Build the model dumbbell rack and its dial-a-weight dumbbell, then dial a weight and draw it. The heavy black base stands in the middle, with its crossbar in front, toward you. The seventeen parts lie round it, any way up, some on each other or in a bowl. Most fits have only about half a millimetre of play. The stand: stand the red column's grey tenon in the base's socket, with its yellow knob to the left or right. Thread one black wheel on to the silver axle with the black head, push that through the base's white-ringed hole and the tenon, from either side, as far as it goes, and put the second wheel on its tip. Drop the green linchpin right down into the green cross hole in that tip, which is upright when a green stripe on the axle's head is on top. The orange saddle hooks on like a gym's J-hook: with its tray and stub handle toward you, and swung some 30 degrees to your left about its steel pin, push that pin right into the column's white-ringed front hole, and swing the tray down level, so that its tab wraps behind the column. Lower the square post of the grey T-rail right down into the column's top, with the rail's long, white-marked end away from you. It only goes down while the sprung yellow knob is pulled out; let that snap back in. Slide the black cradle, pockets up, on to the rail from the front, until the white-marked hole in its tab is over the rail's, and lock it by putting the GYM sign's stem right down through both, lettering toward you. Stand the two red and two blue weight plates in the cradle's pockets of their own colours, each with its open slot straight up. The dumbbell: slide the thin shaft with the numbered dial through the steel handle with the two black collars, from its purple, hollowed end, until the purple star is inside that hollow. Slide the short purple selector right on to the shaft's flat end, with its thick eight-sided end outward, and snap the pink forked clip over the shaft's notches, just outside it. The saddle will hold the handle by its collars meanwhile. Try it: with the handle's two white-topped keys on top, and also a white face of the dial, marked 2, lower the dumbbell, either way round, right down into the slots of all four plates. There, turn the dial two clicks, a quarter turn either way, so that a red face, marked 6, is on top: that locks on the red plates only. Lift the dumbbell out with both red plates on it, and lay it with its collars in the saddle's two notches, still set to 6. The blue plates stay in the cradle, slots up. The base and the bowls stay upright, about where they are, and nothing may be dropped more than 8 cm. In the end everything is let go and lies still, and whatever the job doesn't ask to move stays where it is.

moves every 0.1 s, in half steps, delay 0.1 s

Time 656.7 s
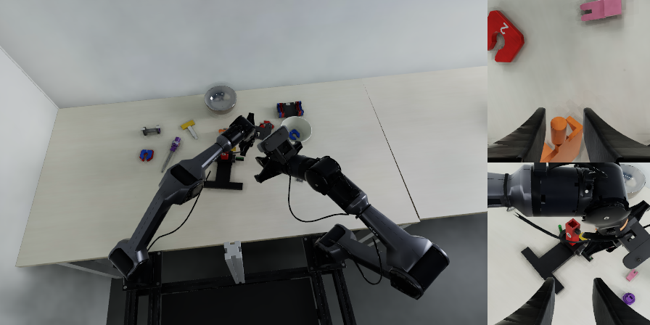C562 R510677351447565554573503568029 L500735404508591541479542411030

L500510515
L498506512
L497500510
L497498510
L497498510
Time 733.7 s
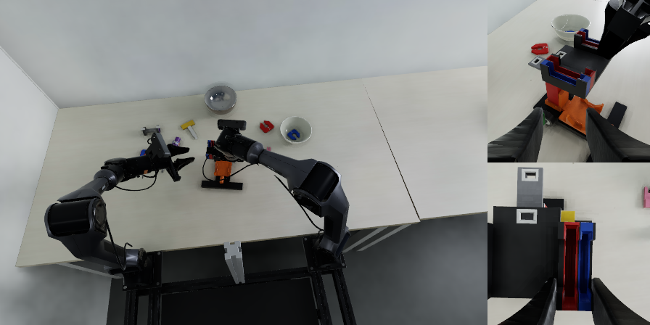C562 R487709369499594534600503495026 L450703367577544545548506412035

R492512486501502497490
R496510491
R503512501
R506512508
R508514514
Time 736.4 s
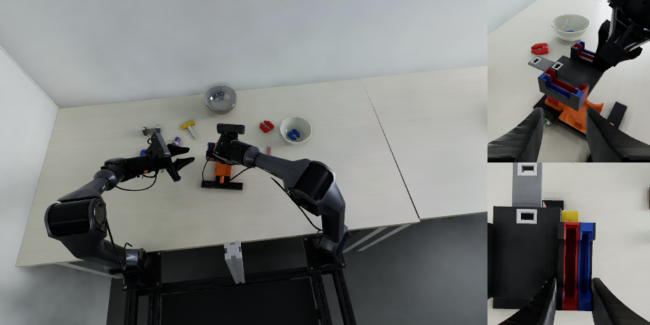C562 R486715370501593537600502494026 L450703367578544545548506412035

R497498508
R499498507
R498498505
R498498505
R498498505
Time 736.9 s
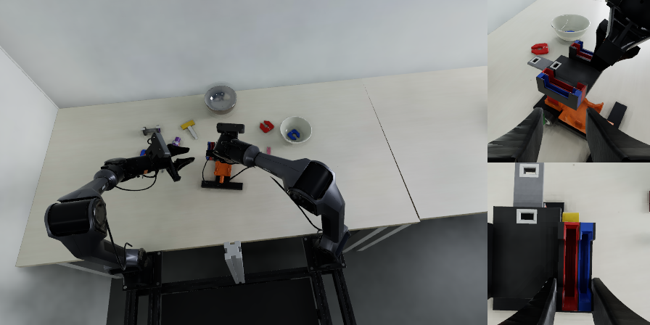C562 R486715371501593537600502494026 L450703367578544545548506412035

R498498505
R500498504
hold
hold
hold
hold
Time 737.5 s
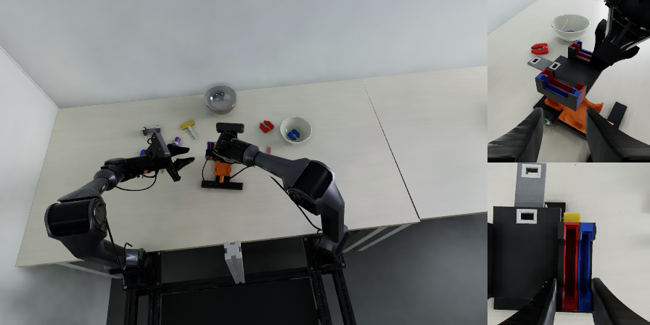C562 R486714371500593537600502495026 L450703367578544545548506412035

R503498501498500501490
R504498500496500502490
R503500503
R504500505
R503500507
R503500512
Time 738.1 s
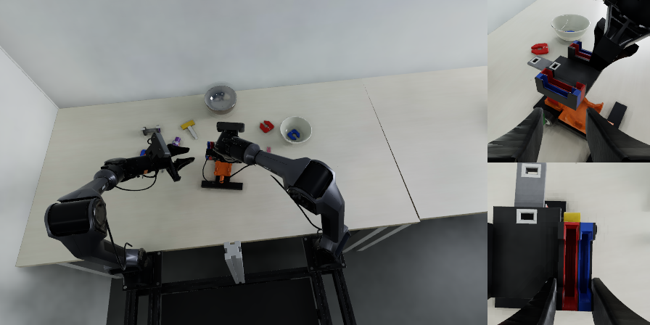C562 R486714371499594535600502495026 L450703367578544545548506412035

R502500516
R502500521
R500500500500500500490
hold
hold
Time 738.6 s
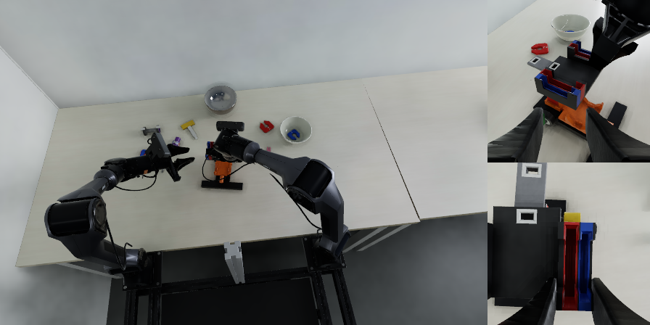C562 R486714371500594533600502496026 L450703367578544545548506412035

R501500497
hold
R502500495
R502500495
R499500492501502502490
R497500488502504504490
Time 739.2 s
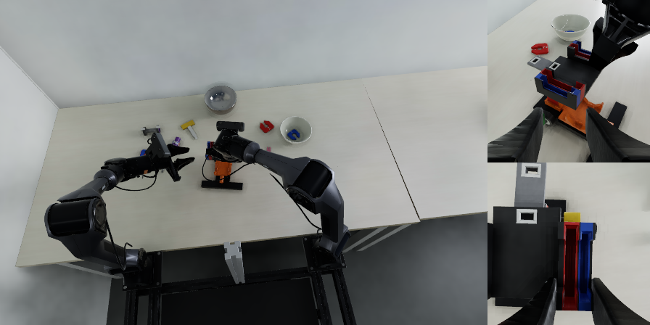C562 R486714371500594533600502495026 L450703367578544545548506412035

R499500492
R500502496500502500490
R499500498
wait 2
R499498498
R502498499
R504498498
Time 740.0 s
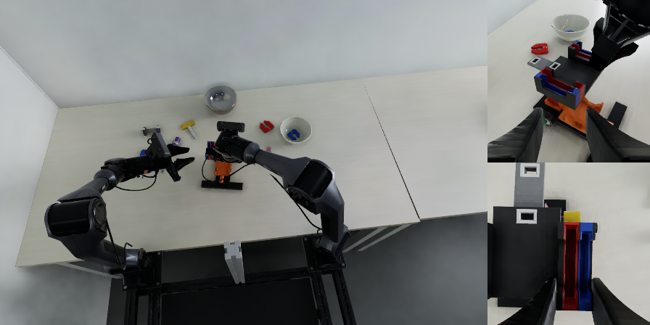C562 R486714371499594534600503493026 L450703367578544545548506412035

R506500500
R508500499
R504500498
R502500499
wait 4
R500500500
hold
R498500501
hold
R496498502
R496498502
R498500505
R499500509
R501500513
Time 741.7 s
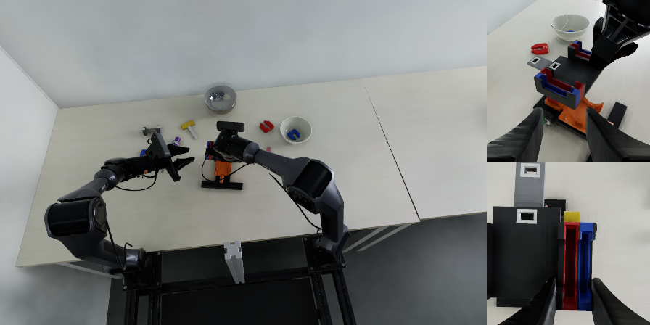C562 R486714371500594533600502494026 L450703367578544545548506412035

R502500514
R502500514
R500500511
R501500513
R501500513
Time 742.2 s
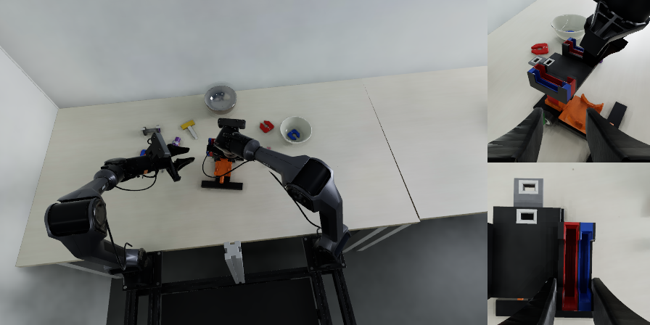C562 R486714375500594534600503493026 L450703367578544545548506412035

R502500514
R502500514
R502500514
R502500514
R502500514
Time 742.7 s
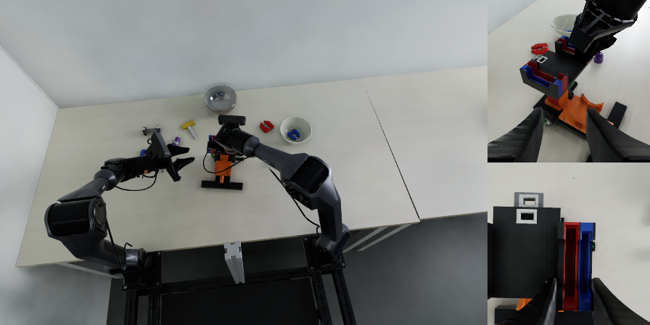C562 R487714378500594535600502494026 L450703367578544545548506412035

R502500514
R500500500500500500490
R500500500
hold
hold
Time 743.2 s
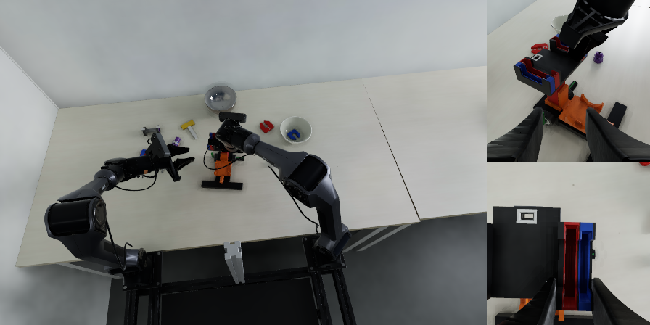C562 R487714381500594535600503493026 L450703367578544545548506412035

R500500500
R501500502
R500500504
R500500506
R500500504
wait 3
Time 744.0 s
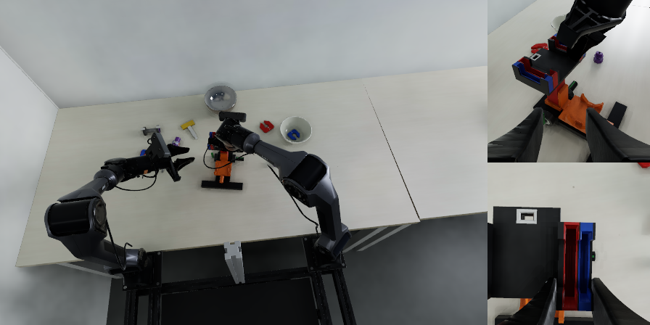C562 R487714382500594535600503493026 L450703367578544545548506412035

R499500498 L489490515504484505500
R498498494 L479480528507470508500
R498498494500500500514 L466474544508456510500
R498500494500498500509 L455470553506448508500
R498500494500498500507 L447474556502444506500
R496500495 L443476556499444503500
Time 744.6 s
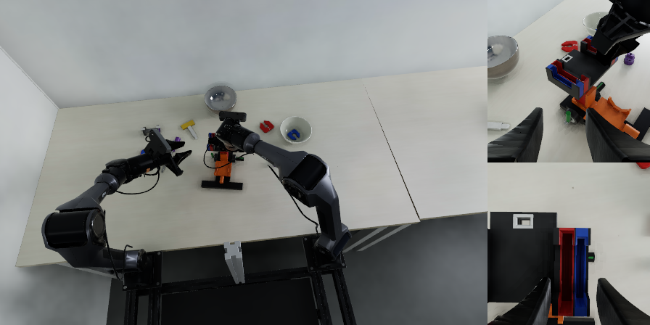C562 R487714382500594535600502493036 L446701373564547561564512424035

R497480488 L441480557498444501500
R497460482 L440482559496446500500
R498444479 L439482562495446498500
R496436476 L439484562492446497500
R500446468500482504500 L442494558490446496500
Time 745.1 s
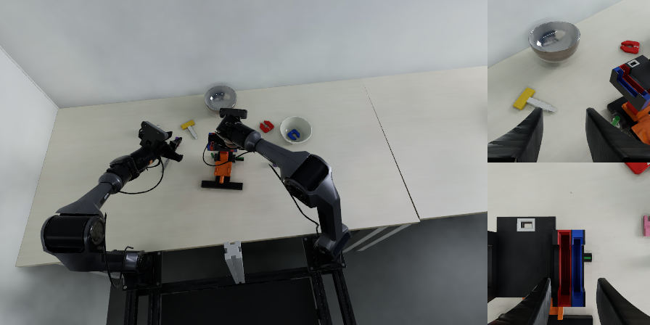C562 R488708382501593536600503492035 L435699385535551579588510454035

R503458460502466510500 L444502558488446496500
R505466455505454513500 L449508555485448495500
R505472455509450516500 L454512556484448493500
R509474458513452516500 L462518555482448492500
R509474458516452517500 L468522554480450493500
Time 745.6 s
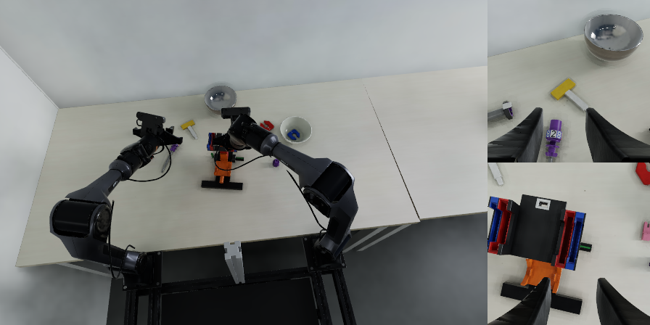C562 R490700375486592537598508515035 L427702395511558581598505483035

R512474456519454516500 L477530550478452494500
R514474455522454517500 L486536549478452494500
R519476456528456515500 L496544549477454492500
R521476457529460514500 L507550549477454490500
R522480459533464512500 L519554546477456490500
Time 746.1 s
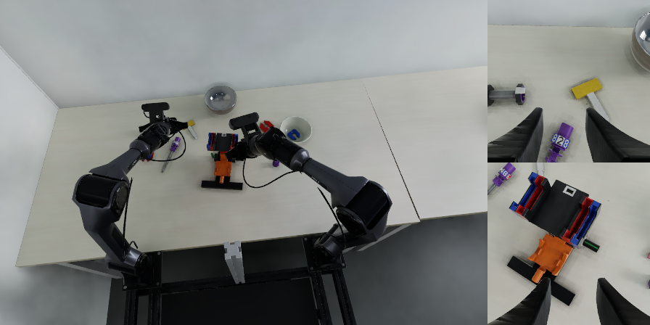C562 R495695367466584543588513546035 L424710406489570571599501514035

R523482462533468512500 L527558541477458490500
R518486471528476510500 L523546529482468492500
R519488473527480508500 L528548525484472493500
R522490474527482508500 L531548524486474493500
R522492476528484506500 L535546522486476493500
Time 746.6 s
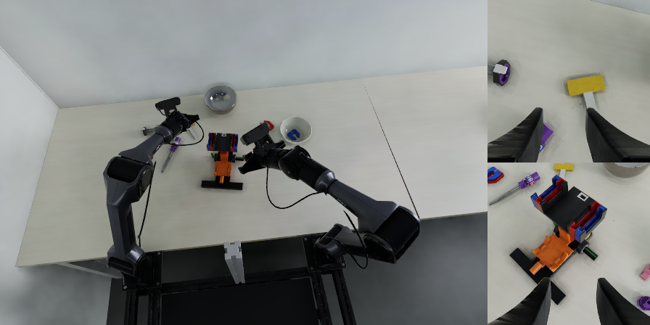C562 R501692361453572550577506563035 L430723414478580556593500537035

R512494482519490505500 L524530512489482494500
R503496490510494504500 L519524509491486495500
R498496494504498505500 L516518508494488496500
R497498497 L516518508495488498500
R496498495 L518516506495490498500
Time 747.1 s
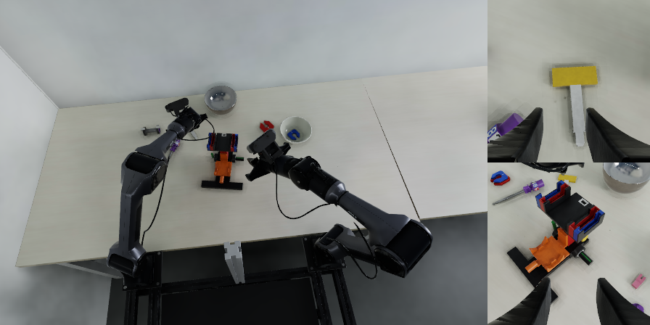C562 R504691359449567554573501568035 L436732417476584548589499546035

R496500495 L514512503497492497500
R497500497 L510508503497492497500
R497500497 L508504503497494497500
L508504503497494499500
L508504503497494499500
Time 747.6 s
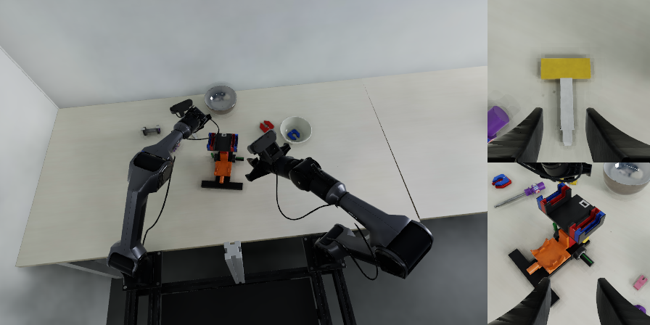C562 R504691358448565555574502568035 L440736418475586545586499550035

L508502503
L503498501
L500492500
L498490501
L498490501
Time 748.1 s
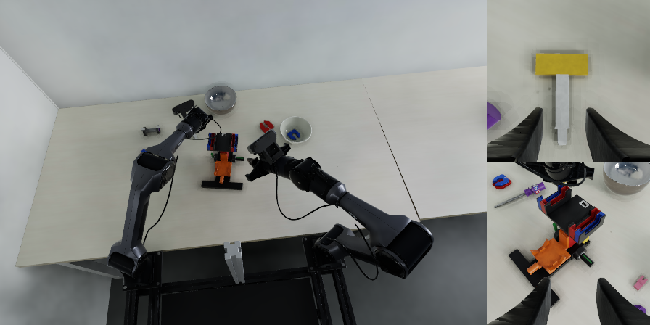C562 R504691358448565555574502568035 L441738418475587543586499551035

L498490501
L498492501
L500494500
hold
hold
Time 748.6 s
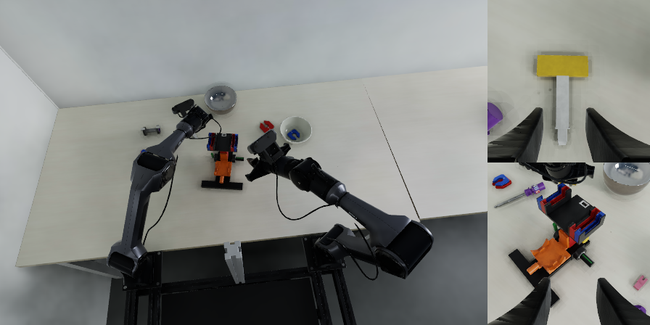C562 R504691358448565555574502568035 L440737418475587543585499552035

hold
L496516506
L491528510500498500500
L490536513
L489530511
L490524513
L490518517
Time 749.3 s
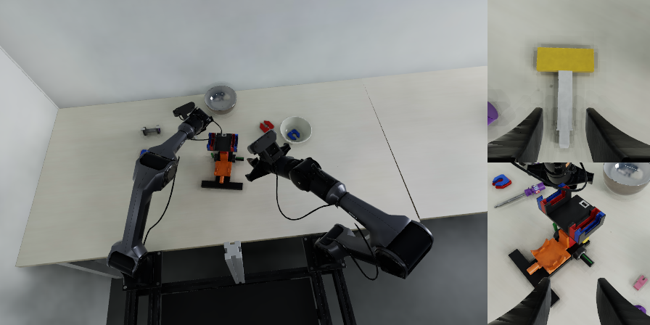C562 R504691358448565555574502568035 L440742418474587541585501553035

L490518517
L491514515
L493512514
L493512514
L492516516
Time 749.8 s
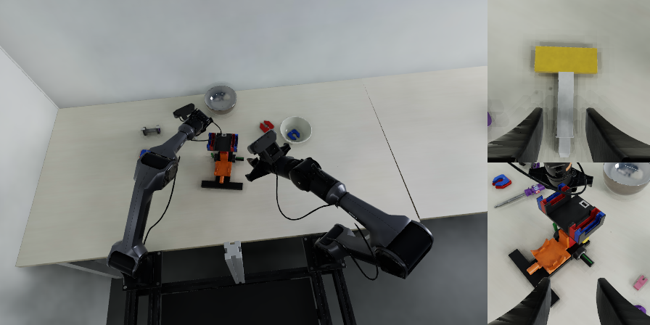C562 R504691358448565555574502568035 L440745419474588541585500553035

L490516517
L491510515
L492504512
L492500512
L494498511
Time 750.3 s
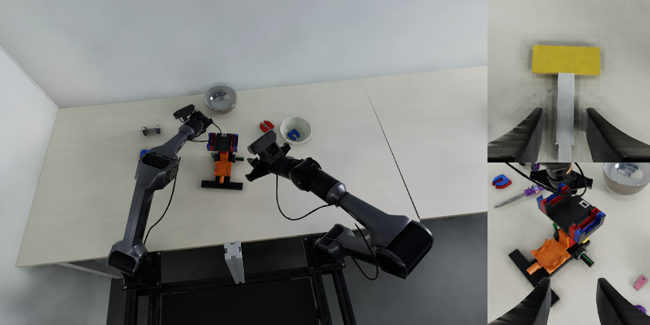C562 R504691358448565555574502568035 L439747420474588541584500553035

L494500511
L494500511
L495500509
L495500504
hold
hold
